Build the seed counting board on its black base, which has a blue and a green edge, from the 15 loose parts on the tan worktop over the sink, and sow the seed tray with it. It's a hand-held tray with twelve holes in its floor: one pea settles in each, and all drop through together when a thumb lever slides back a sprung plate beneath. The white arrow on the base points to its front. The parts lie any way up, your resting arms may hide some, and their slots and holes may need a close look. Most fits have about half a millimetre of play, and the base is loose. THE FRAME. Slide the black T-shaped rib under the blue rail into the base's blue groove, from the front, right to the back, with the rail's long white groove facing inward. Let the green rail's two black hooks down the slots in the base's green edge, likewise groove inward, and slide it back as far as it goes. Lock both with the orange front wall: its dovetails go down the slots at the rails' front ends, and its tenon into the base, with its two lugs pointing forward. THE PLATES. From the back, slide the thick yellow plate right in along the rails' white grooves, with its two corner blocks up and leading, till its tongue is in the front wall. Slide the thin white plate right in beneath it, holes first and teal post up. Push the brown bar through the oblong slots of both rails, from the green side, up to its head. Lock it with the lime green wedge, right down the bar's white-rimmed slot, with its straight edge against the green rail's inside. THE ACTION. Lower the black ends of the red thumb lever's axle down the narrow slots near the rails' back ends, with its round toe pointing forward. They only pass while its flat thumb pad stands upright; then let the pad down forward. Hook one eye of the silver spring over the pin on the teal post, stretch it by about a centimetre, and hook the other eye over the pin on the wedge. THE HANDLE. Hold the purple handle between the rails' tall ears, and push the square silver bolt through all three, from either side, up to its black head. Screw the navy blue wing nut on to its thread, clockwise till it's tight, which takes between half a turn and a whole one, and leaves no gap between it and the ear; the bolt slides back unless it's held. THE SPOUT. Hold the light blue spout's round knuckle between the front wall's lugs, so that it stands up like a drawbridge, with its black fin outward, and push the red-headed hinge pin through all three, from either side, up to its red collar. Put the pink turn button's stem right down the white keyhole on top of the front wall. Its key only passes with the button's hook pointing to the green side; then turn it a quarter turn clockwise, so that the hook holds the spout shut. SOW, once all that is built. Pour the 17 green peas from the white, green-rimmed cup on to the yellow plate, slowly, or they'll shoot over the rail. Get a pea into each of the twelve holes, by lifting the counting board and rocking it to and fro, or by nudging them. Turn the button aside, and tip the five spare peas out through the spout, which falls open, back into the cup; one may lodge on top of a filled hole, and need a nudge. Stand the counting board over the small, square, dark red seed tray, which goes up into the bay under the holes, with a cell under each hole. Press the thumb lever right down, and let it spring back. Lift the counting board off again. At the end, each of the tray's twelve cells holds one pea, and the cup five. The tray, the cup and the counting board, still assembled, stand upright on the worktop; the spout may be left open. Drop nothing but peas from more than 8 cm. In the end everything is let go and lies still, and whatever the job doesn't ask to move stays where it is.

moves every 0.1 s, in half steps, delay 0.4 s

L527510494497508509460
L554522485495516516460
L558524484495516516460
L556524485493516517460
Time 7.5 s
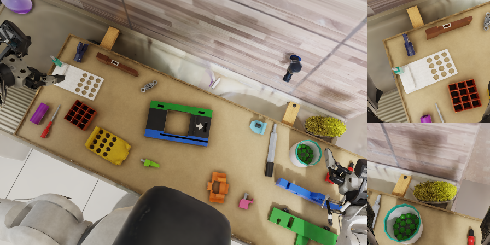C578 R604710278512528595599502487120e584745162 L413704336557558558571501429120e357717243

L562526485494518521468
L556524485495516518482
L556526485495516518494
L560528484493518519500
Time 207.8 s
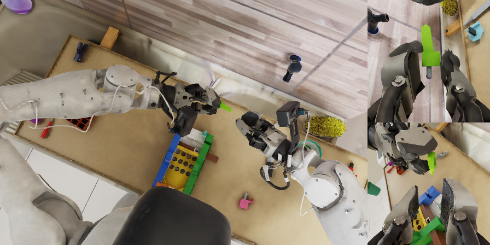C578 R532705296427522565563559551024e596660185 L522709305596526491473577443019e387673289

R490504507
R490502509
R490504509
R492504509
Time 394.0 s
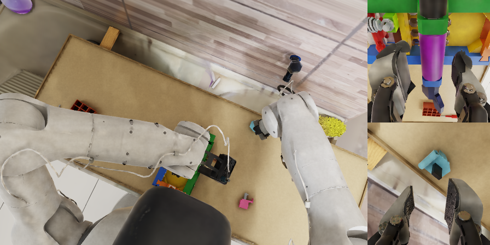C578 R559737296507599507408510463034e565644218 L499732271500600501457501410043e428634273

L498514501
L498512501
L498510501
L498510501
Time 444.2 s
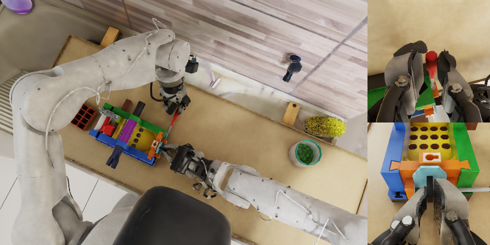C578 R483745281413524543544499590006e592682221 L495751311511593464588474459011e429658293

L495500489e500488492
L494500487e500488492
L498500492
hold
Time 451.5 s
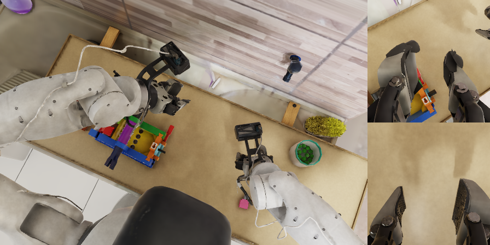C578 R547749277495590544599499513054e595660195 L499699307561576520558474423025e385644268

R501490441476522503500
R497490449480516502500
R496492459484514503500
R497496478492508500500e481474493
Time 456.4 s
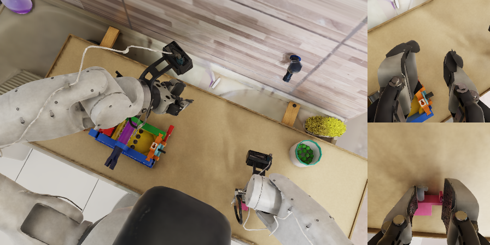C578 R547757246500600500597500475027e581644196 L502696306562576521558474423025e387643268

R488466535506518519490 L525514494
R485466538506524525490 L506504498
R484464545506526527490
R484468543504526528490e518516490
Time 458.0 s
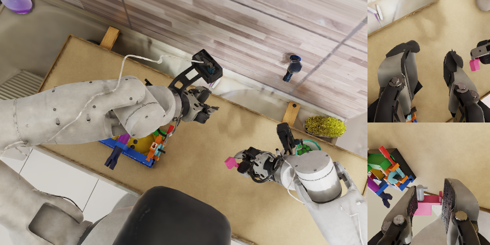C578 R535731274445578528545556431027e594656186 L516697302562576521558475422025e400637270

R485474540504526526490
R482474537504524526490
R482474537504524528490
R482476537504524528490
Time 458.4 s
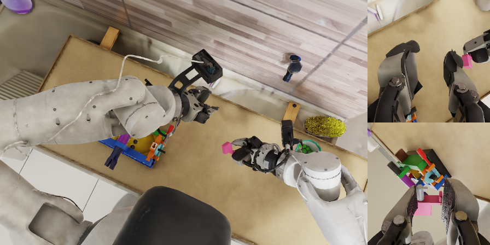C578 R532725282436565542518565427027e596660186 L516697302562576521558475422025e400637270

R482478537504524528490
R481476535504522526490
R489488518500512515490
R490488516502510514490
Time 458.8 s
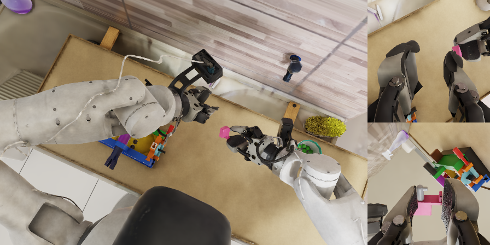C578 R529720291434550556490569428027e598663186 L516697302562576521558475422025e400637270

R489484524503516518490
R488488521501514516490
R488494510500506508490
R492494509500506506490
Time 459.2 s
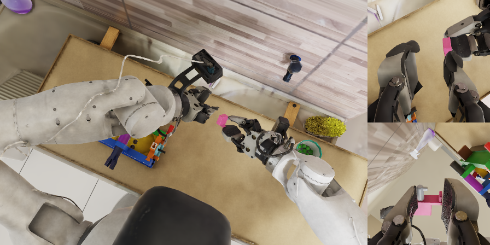C578 R527716297436538566470567432027e599665188 L516697302562576521558475422025e400637270

R493490511500508508490
R491492511502506508490
R492494509502504506490
R494494506500504506490
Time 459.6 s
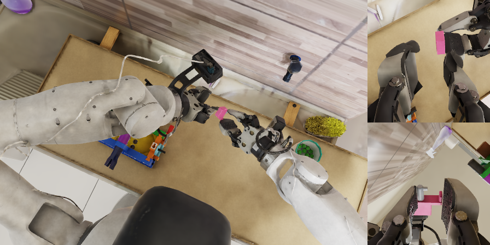C578 R525714301438531572458564436027e599666190 L516697302562576521558475422025e400637270

R494492508502506506490
R492494509502506506490
R491496505500504506490e506516506
R494498502e507514502
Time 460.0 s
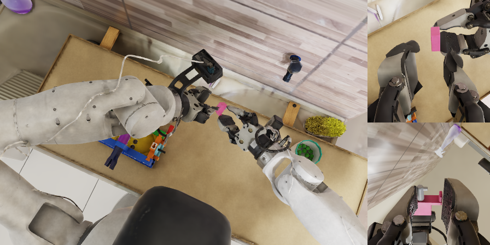C578 R525712303440527576451562439027e599667192 L516697302562576521558475422025e400637270

hold
hold
hold
hold
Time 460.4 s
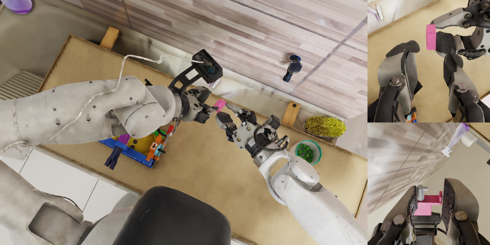C578 R524711305442525578446560441027e600668193 L516697302562576521558475422025e400637270

hold
hold
hold
L512514505501500502500
L521524508499500504500
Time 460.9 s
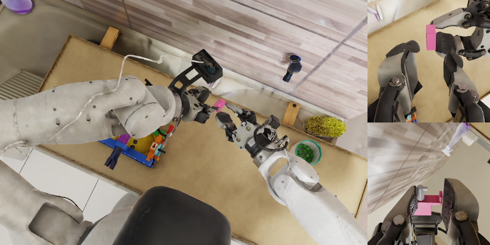C578 R524711305442524578446560441027e600669193 L516697302562576521558475422025e401637270

L521526508497500505500
L517518509
L510508505
L507508502
L509510503
L509510503
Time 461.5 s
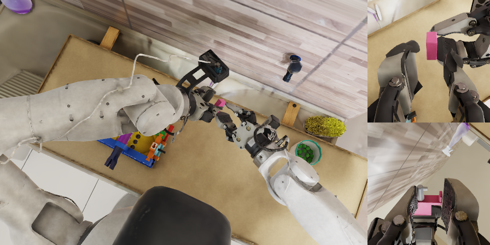C578 R524711305442524578446560441027e600669193 L519702304560578521558476423025e405637272

L509508501
L509506501
L507506502
L505506503
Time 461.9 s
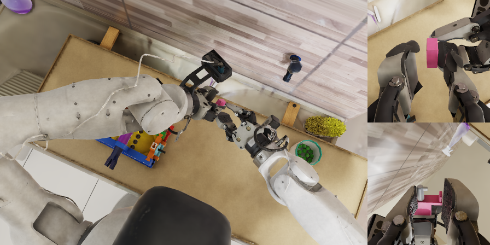C578 R523711305442524578446560441027e600669193 L521704304560578520559475423025e407637273

L505506503
L504504501
hold
L502500501500500500474
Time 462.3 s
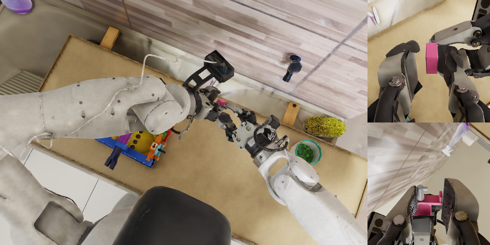C578 R523711305442524578446560441027e600669193 L522705305560578520558475423025e409637274

L501498502500500500474
L500498500500500500486
L500500500500500500488
L500500500500500500488
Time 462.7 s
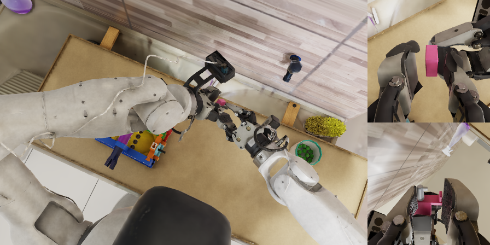C578 R523711305442524578446560441027e600669193 L523706305559578520558475423020e410637274

L500500500500500500488
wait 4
R500500500500500500518
R500500500500500500518
R500500500500500500515
hold
hold
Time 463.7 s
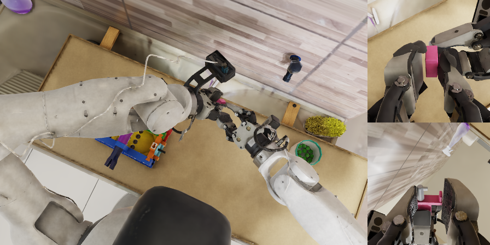C578 R524711305442524578446560441027e600669193 L523706305559578520559475423012e410637275

hold
hold
R518492476 L505486522512506498490
R536486453 L511470543524512495490
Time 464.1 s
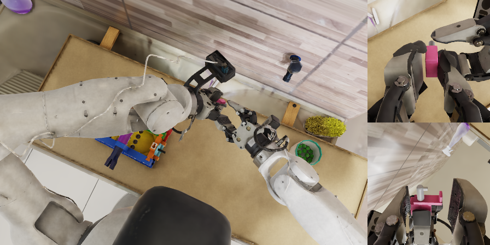C578 R524711305442524578446560441043e600669192 L523706305559578520559475423012e410637274

R529488470 L508478531517506495490
R512494486516500499540 L498490515519508494490
R505498484530496497540 L493494511529516493490
R502510480529494493540 L490494507531520492490
R496512480527492485540 L486498502529520493490
R488514481525490478532 L485500500529520493490
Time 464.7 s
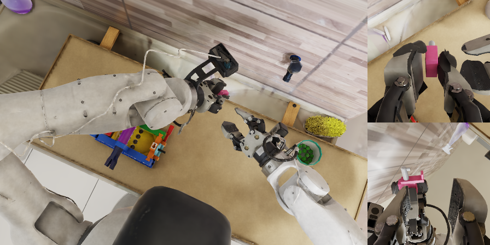C578 R528708299442522579447563443050e602672184 L524702311563573526553484416012e409637274

R486516483521490475517 L485502498529522493490
R483516486519490473500 L484502496527522494490
R481516487519490473500 L484504496527522494490
R481516487518490471500 L484504495527524494490
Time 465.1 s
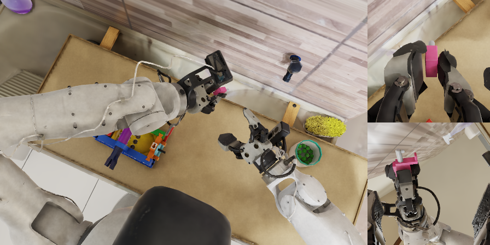C578 R527709295439510579456579456109e603675182 L523701312571562532539502408012e403638273

R481518487518490471500 L483506493525524494490
R479516488518490471500 L482506495526526496490
R478518488516490470500 L482506495524526497490
R478516490518488469500 L482504495524526497490
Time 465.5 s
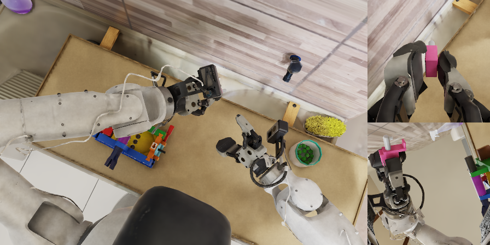C578 R524712292435510576477592467119e603674183 L520701311580551531523522405012e397640272

R478516490518488471500e495490512 L483506493525526499490
R478518490516490472500e495490512 L482506495523526499490
R476516491516490470500 L482506495523528499490
R474516489513488469500 L482504497523528499490
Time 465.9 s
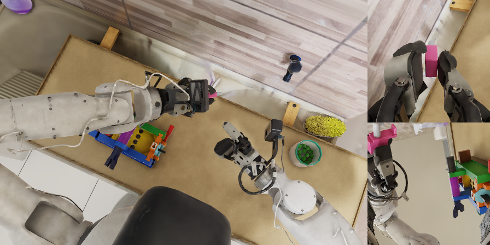C578 R519715290432515572500598480119e602671185 L517701310587544524505540408012e391644272

R474518491509488468500 L482506495521528502490
R481516493490490474500 L480506498520528504490
R486510494475492480500 L480506498520530504490
R494496502486496490500 L482506497521530506490
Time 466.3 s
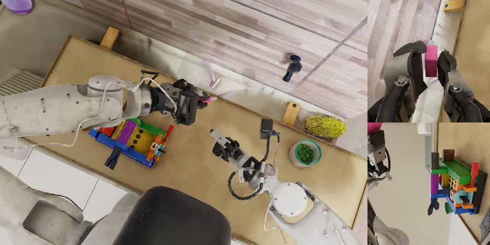C578 R515718288431521569523597494119e600667188 L514703307591540512486556419012e387647273

R499494502 L482508495519528507490
L482508495519528509490
L482510495520530511490
L482508495520530511490
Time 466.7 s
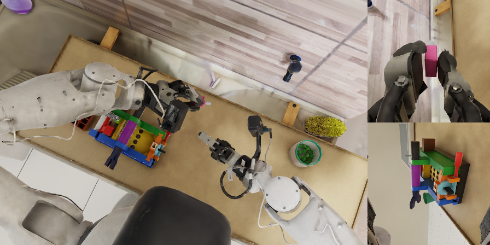C578 R511721286431537562539591488119e596660191 L510704305591542497466567434012e386648273

L481508493518528511490
L481508493519528513490
L483510491519528515490
L483510491520528517490
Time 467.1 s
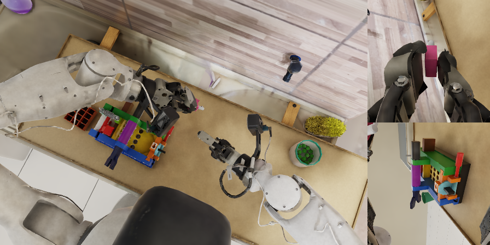C578 R511721286431538562539591488119e595659191 L506706303585550484449573455012e388648274

L481510491519528519490
L481508491519526519490
L481508491521526521490
L480510489520524523490
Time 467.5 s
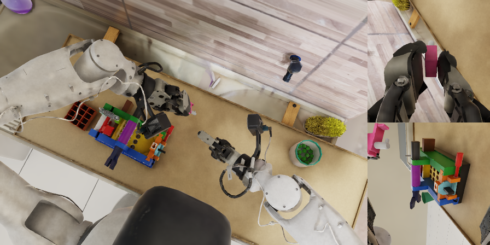C578 R511721286431538562539591488119e595659191 L501708301575562474433571478012e392645274

L480510489520524523490
L479512488520524523490
L479512486520522523490
L476514484522520525490
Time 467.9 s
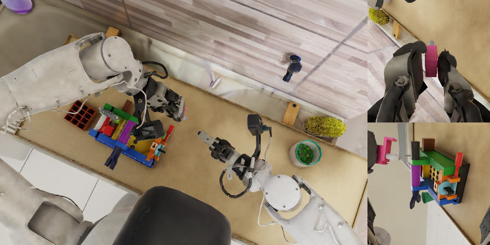C578 R511721286431538562539591488119e595659191 L496711299558576471421561501012e398640273

L476516482523518526490
L475520479521516529490
L472524477521516529490
L468530472523516528490
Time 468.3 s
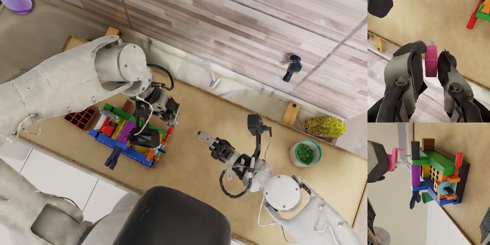C578 R511721286431538562539591488119e595659191 L491715296539589475413545523012e405635269

L468534470523512528490
L478522477514508517490
L486520481507504508490
L488522481506502506490
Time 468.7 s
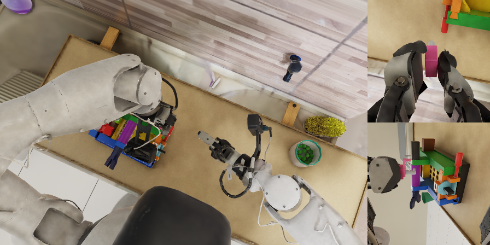C578 R511721286431538562539591488119e595659191 L485719292517598487410521538012e411629263

L487524477506502506490
L488518483506502505490
L491514486
L494512487501502502490e497502503
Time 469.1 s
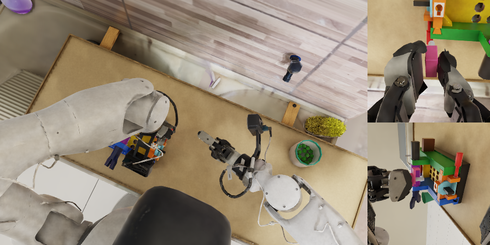C578 R511721286431538562539591488119e595659191 L481725288506600496410507543012e414626258

L495510489501502504490
L496510493
L496508495
L496508493502500501490
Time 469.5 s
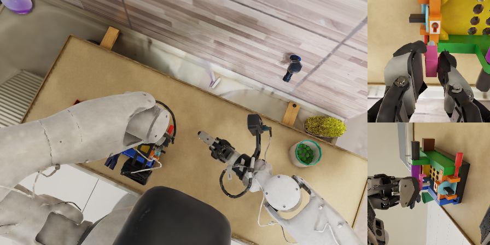C578 R511721286431538562539591488119e595659191 L479728285503600498410503544012e415626256

L496508493
L496506493
L499502496
hold
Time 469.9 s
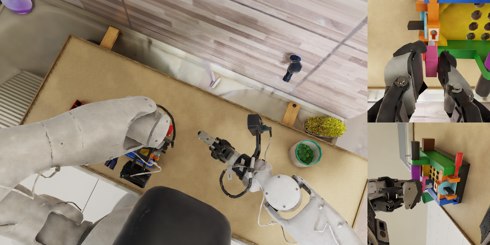C578 R511721286431538562539591488119e595659191 L478730283502600499411502545012e415626256

hold
hold
L500504500
L498508501502496501490
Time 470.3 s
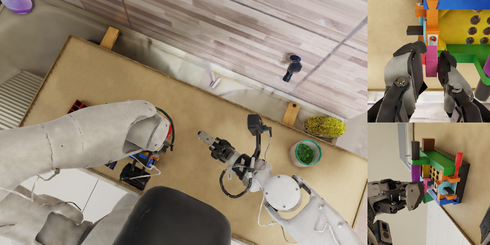C578 R511721286431538562539591488119e595659191 L478731282501600500411501545012e415625256

L498508499
L499504498
hold
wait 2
L498502499
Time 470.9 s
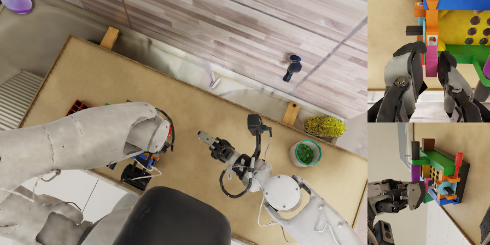C578 R511721286431538562539591488119e595659191 L477732282501600501410500543012e415625256

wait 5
L500504500
L500508500
L499510498
L499508498
L500508500
L500510500
L500506500
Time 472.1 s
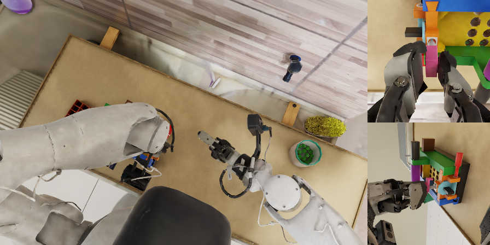C578 R511721286431538562539591488119e595659191 L477733282501600501410500543012e416626256

hold
hold
hold
L502506499498502501507
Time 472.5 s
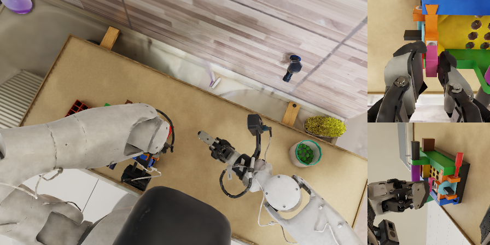C578 R511721286431538562539591488119e595659191 L477734282501600501410500543012e416626257

L502510499
L500510500
L500510500
L502510499
L502510499
L502506499
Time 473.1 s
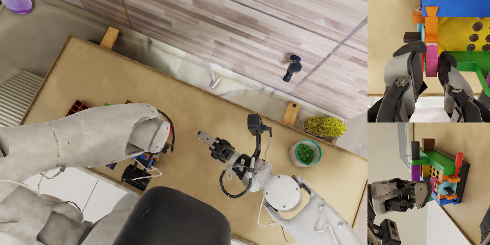C578 R511721286431538562539591488119e595659191 L477736282500600500410500544013e417626258

hold
hold
hold
L500502500498544501490
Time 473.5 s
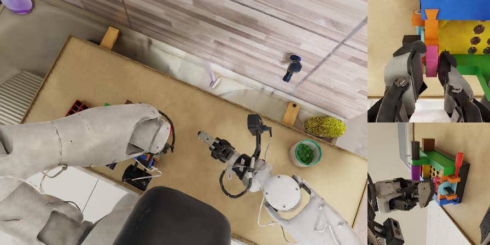C578 R511721286431538562539591488119e595659191 L477737282500600500410500544013e418626259

L500502500498590501490
L501502498499602498490
L501502498499602498490
L501502498499602498490
L501502498498600501490
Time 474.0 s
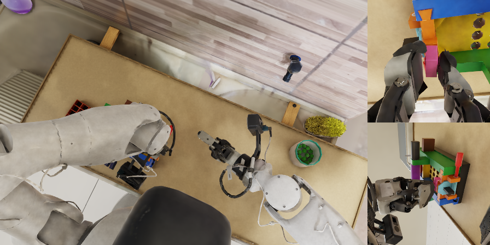C578 R511721286431538562539591488119e595659191 L477737282500600500423500564012e417627260

L501502498498600501490
L501500498498602499490
L501500498498556499490
L501502498498512499490e500500500
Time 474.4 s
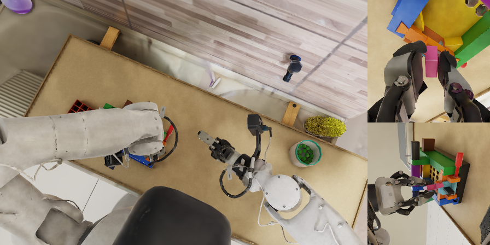C578 R511721286431538562539591488119e595659191 L477737282500600500491500600012e414629264

Le505494494
hold
hold
hold
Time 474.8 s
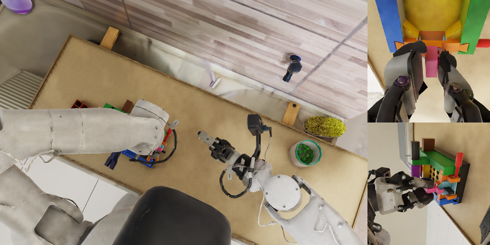C578 R511721286431538562539591488119e595659191 L477737282500600499544501590012e411632268

L501500498500498500516
L501500498500498500516
L500500500500500500513
hold
hold
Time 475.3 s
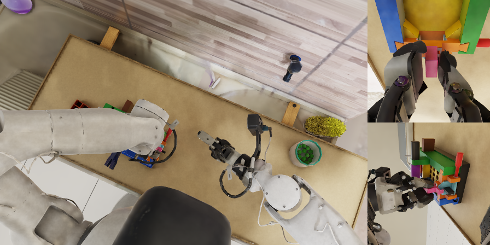C578 R511721286431538562539591488119e595659191 L477737282500600499544501590013e412632268

hold
hold
R531494505503504491484 L500478500
R559488509509508483484 L500454500
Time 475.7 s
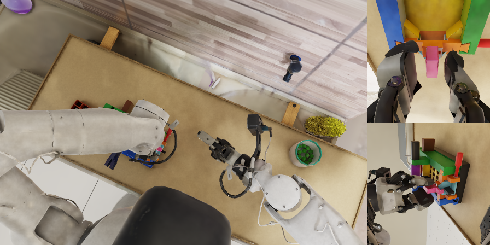C578 R511721286431538562539591488119e595659190 L477738282500600499544501590027e412631267

R565482514511510482489 L503450503
R566494509511510482500 L497454524505492494500
R571502507512510479500 L490452543503482491500
R573508507511512480500 L487450552503478489500
R572506503511510480500 L482454551505478488500
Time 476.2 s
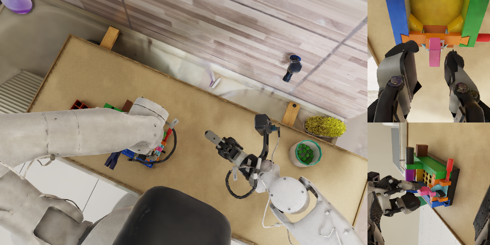C578 R518720287436542565547588489104e596659186 L477732282500600498544502590027e410631265

R573508500511510480500 L480458550505478488500
R573506500511510480500e512528457 L478460551502478487500
R544502499507506489500e510522472 L487476531501486491500
R541500496507506489500 L484476528501486491500
